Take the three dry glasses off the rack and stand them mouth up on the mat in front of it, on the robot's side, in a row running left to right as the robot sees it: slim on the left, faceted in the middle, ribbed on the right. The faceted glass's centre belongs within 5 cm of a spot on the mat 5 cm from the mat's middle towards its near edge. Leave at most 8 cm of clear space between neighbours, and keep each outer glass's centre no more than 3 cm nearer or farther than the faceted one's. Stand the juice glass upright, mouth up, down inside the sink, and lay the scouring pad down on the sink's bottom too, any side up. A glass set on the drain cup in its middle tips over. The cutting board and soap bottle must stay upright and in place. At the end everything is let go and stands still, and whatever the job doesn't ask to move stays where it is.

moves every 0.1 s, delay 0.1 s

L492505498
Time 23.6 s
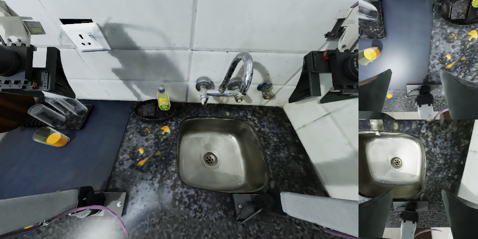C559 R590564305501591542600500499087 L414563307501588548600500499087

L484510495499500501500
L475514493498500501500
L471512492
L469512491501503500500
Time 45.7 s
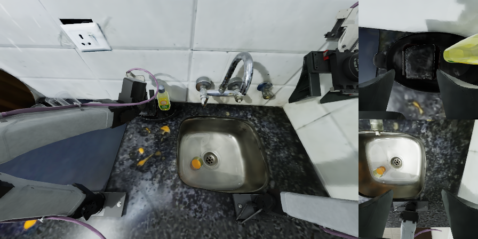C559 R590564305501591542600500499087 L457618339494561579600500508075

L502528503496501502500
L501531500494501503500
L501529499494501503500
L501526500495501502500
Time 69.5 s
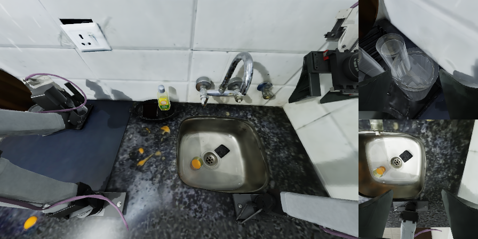C559 R590564305501591542600500499087 L362611343430521569570500571085

L499512502
L500511502
L500512502
L500510501
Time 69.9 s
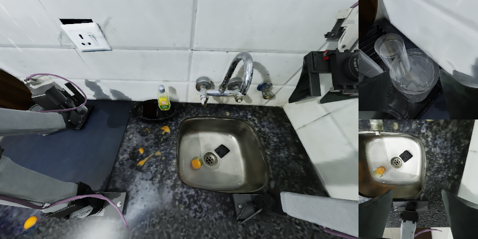C559 R590564305501591542600500499087 L362612343430521569570500571085

L500506501
hold
hold
hold
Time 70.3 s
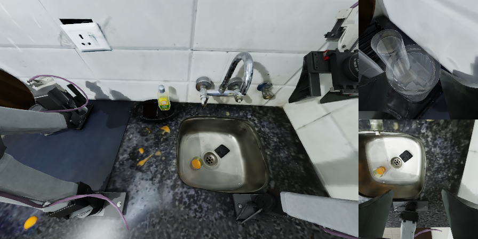C559 R590564305501591542600500499087 L362614343431522569570501571085

hold
L500500500500500500460
L500500500500501500460
L501490499500501500460
L502480498500501500460
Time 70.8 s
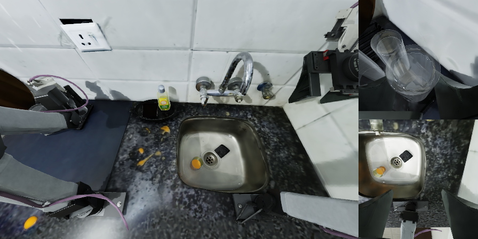C559 R590564305501591542600500499087 L362614344431523569571501571059

L505472492497503497460
L508466485495506494460
L509466482494509492490
L509466483495511491490
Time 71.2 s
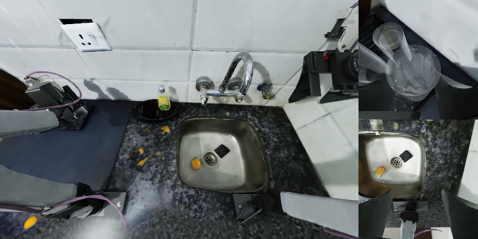C559 R590564305501591542600500499087 L364614339436537567573505568059

L510466486495513491490
L512466487495515491490
L512467489495516492490
L512467489495516492490
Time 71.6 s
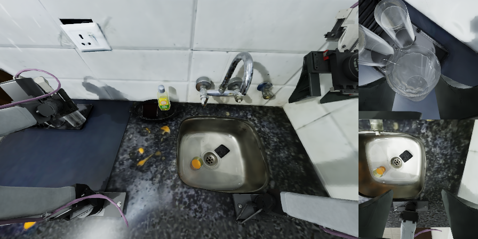C559 R590564305501591542600500499087 L367614330449557564580504560059

L512470489493515493490
L511473488492515494490
L510477488492515495490
L509482488490514495490
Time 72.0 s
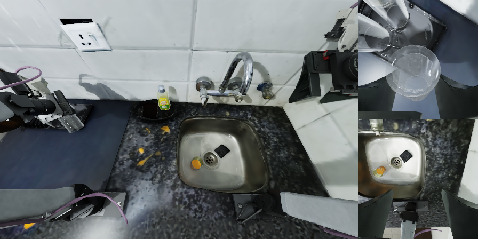C559 R590564305501591542600500499087 L371613322467575558587501549059

L509490487488513495490
L509498486486513495490
L508504483484513495490
L508505482483512495490
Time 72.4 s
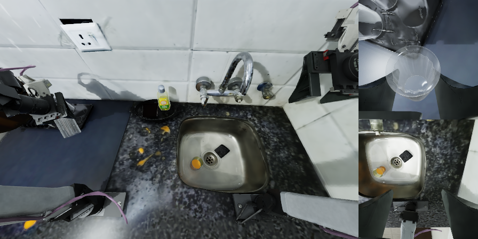C559 R590564305501591542600500499087 L376612314484588544593500536059

L506505482483512496490
L506505481483512497490
L506507480482512498490
L506508478481512499490
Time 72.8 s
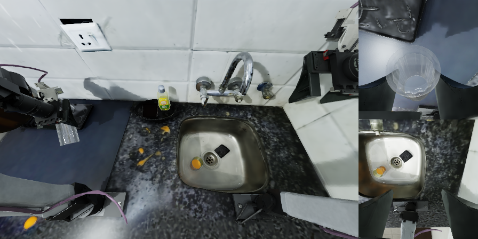C559 R590564305501591542600500499087 L379616307496597525597498524059

L506509477480512500490
L507510477479513500490
L508510476478513501490
L508510476477513501490
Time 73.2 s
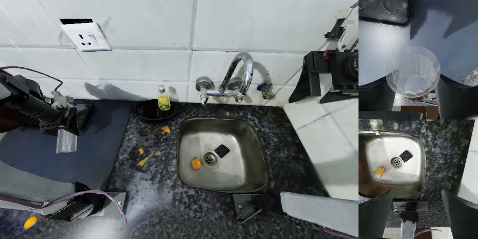C559 R590564305501591542600500499087 L381620300502600506599497516059

L506513476478512502490
L505517477480511503490
L503518482486508503490
L503518484489506503490
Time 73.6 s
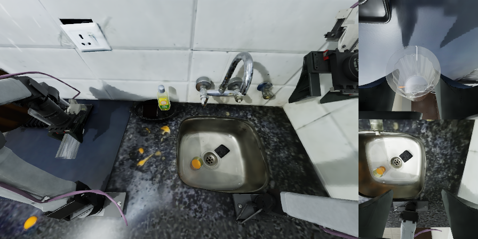C559 R590564305501591542600500499087 L383626294503598483600498504059

L503516486492504502490
L504514487493503502490
L505508488494503501528
L506504488494503501528
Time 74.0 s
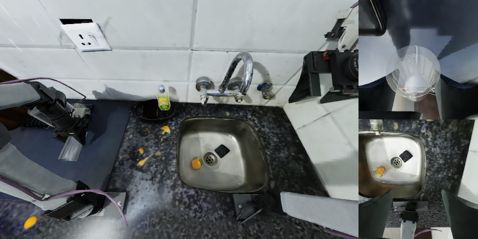C559 R590564305501591542600500499087 L383631293501598480600499502061

L506502489495502501524
L506502489495502500500
L506502489495502500500
L506502489495502500500
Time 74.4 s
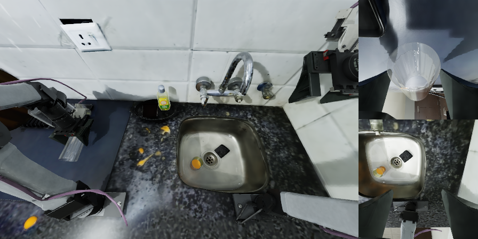C559 R590564305501591542600500499087 L383632292501598479600500501086

L506502491496502500500
L504495493506501500500
L502488495515500500500
L500483498524500501500
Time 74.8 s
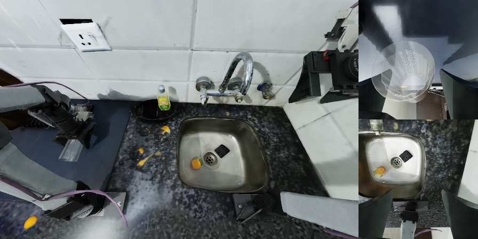C559 R590564305501591542600500499087 L385633289500597476600499499086

L497480503529499501500
L499486501529499499500
L502492500528500497500
L504494499527501496500
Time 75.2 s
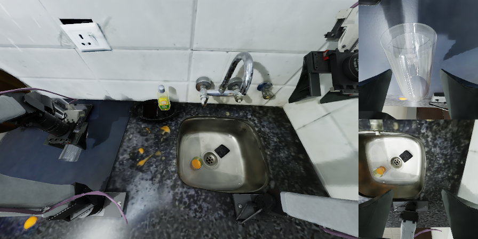C559 R590564305501591542600500499087 L383630288496600504600504500086

L504493501528502496500
L504492503529502497500
L505491503530503497500
L506491504530503497500
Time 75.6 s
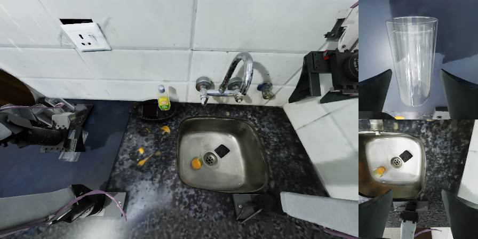C559 R590564305501591542600500499087 L383630286497595531600503502086

L506491505531504497500
L506490505531504497500
L506489505531504497500
L507488506532505498500
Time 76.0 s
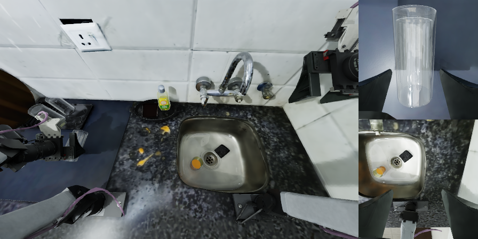C559 R590564305501591542600500499087 L383630285497585553600501504086

L507488507532505499500
L508490507533506499500
L508491507533506499500
L509493506529506499500
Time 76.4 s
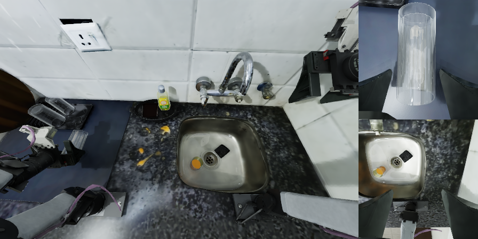C559 R590564305501591542600500499087 L382631285496564577600500505086

L510495506524506498500
L510496506519506498500
L508494505513505498500
L506492504509504499500
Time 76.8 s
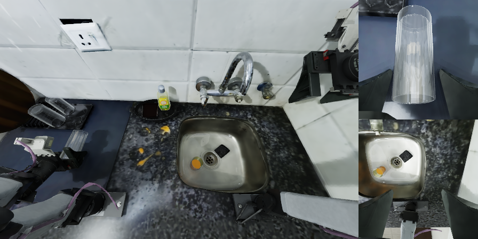C559 R590564305501591542600500499087 L384632285498547588600499503086

L503491504507503500500
L501492503506502500500
L501493502505501499500
L501494502505501499500
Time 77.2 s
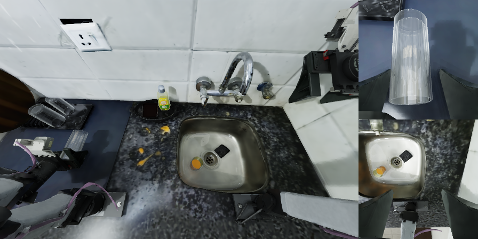C559 R590564305501591542600500499087 L385631286500544590600498501086

L501495502504501500500
L501497501
hold
hold
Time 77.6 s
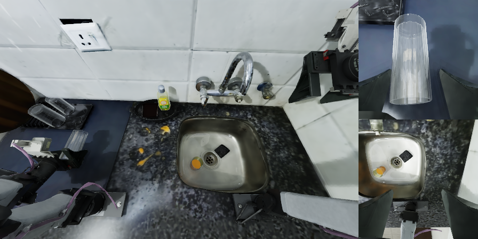C559 R590564305501591542600500499087 L385630286501541591600498500086

hold
hold
L499500500499500500460
L499500500499500500460
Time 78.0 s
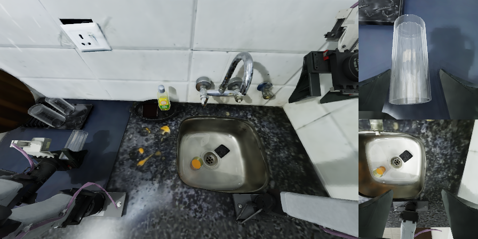C559 R590564305501591542600500499087 L385630286501540591600498500086

L499500500499500500460
L500500500500500499460
L500500500500500499460
L500500500500500499460
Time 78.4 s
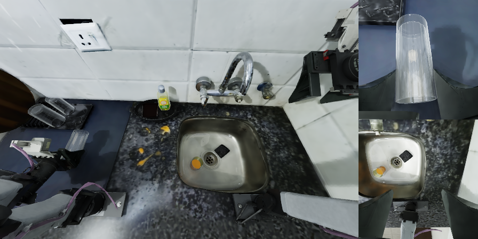C559 R590564305501591542600500499087 L385630286501541591600498500062

L500490500
L500480500
L497470502497502502490
L491463504495504506490
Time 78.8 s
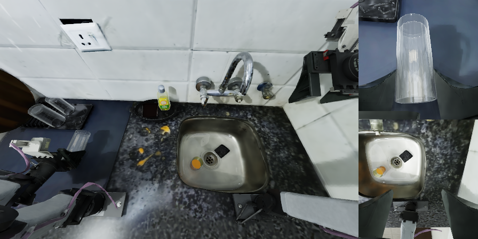C559 R590564305501591542600500499087 L388629285504543590600491500061

L485464506490508511490
L484467508487511513490
L484474508485513514490
L485480507483513513490
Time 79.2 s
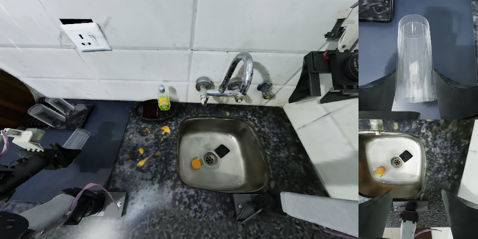C559 R590564305501591542600500499087 L388622284511557582599489494061

L486485506482513512490
L486485505481512512490
L485486505482512513490
L485486505482512514490
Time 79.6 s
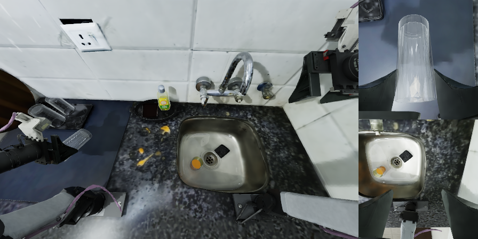C559 R590564305501591542600500499087 L388619284519574564598491482061

L485486504482512514490
L486486504481512513490
L485487504482512514490
L485488504482512515490
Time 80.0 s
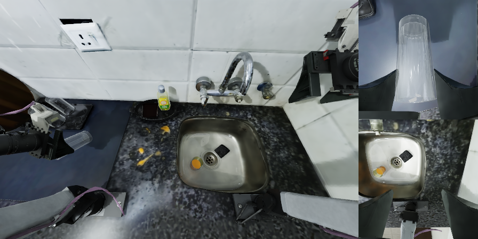C559 R590564305501591542600500499087 L387616284521588543595492469061

L485487503482512515490
L486487503482512516490
L485487503482512517490
L485487503482512517490
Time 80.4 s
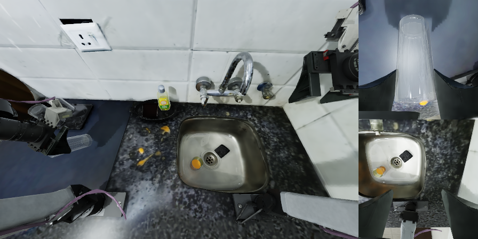C559 R590564305501591542600500499087 L386615284518596523591493459061

L484487503483511518490
L484487503483511519490
L485486502483511520490
L485485502483510520490
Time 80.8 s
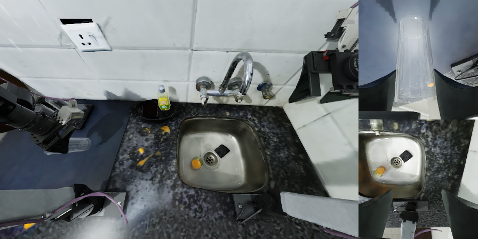C559 R590564305501591542600500499087 L386613284507600498583493445061

L484485503484510521490
L483484503485510522490
L483486503485510523490
L484487503485510524490
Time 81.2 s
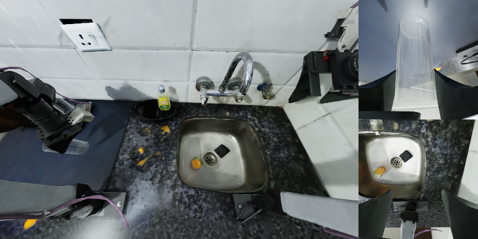C559 R590564305501591542600500499087 L385612283492598480575492435061

L484493504490507520490
L485496503495504516490
L486498502498501513490
L489502502498501511490
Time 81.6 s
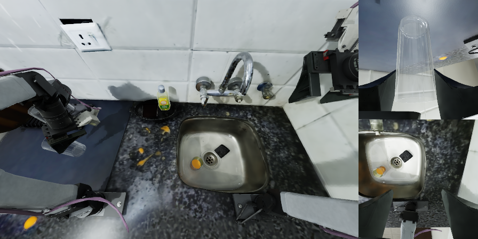C559 R590564305501591542600500499087 L383612284479594472571494429061

L492503500497501509490
L493504499498501508490
L494504500499501508490
L494503500499501507490
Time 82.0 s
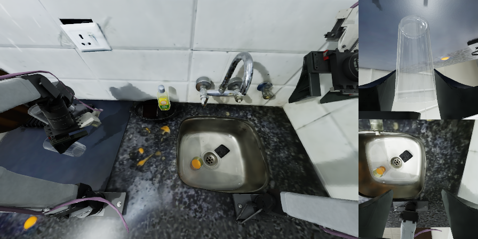C559 R590564305501591542600500499087 L383614284476593471570496429061

L494500499498500507490
L494500498498500506490
L494500499498500506490
L494500499499500506490
L494500499499500507490
L494500499498500506490
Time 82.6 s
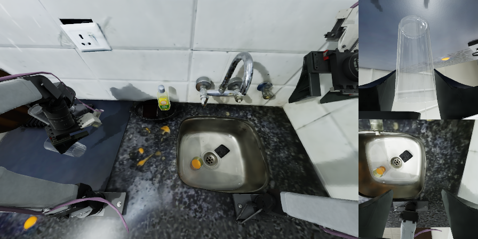C559 R590564305501591542600500499087 L383614284476592471570496429061

L494500498498500506490
L495500499499500504490
L495500499499500503490
L496500500
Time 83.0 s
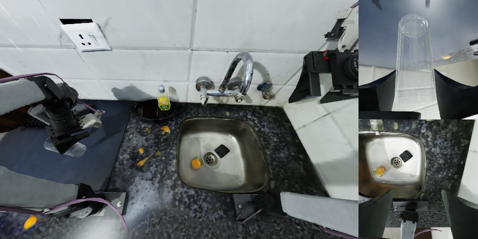C559 R590564305501591542600500499087 L383614284472591470570498428060

L496500500
L496500500
L496500500
L496500500
L496500500
L497500500
L497500500
L497500500
L497500500
L497500500
L497500500
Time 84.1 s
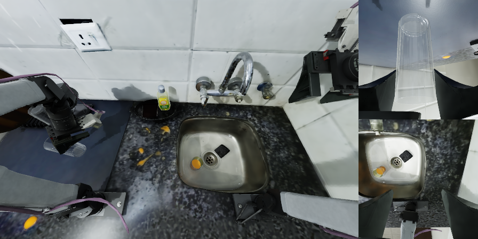C559 R590564305501591542600500499087 L382614284472591469570498429060

L498500501
L498500501
L498500501
L498500501
L498500501
L498500501
L498500501
L498500501
L498500501500500501527
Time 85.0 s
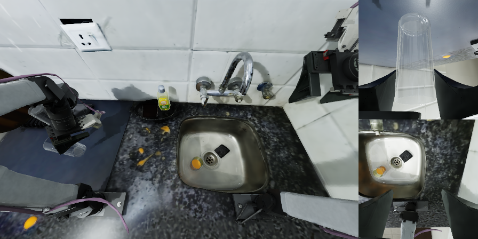C559 R590564305501591542600500499087 L382614284471591469570498429060

L498500501500500501527
L502491504501500499523
L510481506503500495500
L515471513510499490500
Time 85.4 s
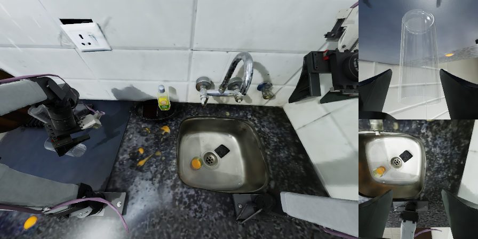C559 R590564305501591542600500499087 L380613284468589467569499428086

L518464521517499485500
L521465522522499481500
L522466520525500478500
L522468518526500476500
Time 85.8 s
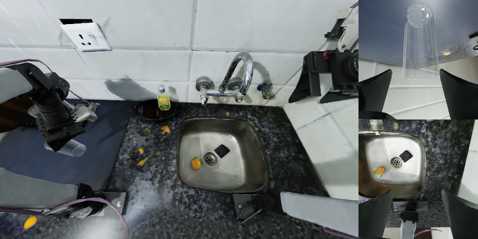C559 R590564305501591542600500499087 L382605287476594475571500429086

L522470519526501475500
L520472521527499475500
L517473523527498476500
L512475524527494478500
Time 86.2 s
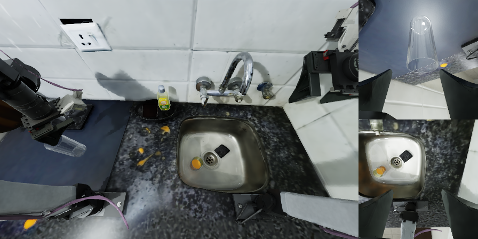C559 R590564305501591542600500499087 L384599290494600493574500433086

L509475526526492479500
L504477527526489481500
L500480529526488482500
L497484529525487483500
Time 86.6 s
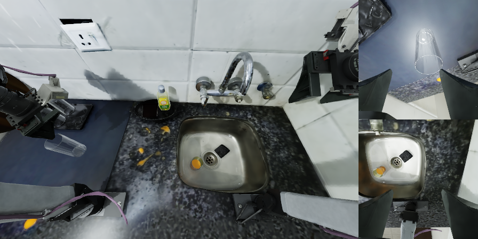C559 R590564305501591542600500499087 L381596294508599512582500443086

L495485531525486484500
L494484530526485485500
L492483530526484486500
L491483528526484487500
